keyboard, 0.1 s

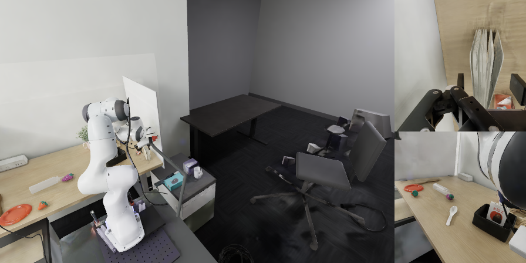R -434 877 1267, 3 97 23, -82 16 -56, 61. Camera 958, 0 48 88, 100 0 0

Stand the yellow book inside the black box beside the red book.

> w1 x3
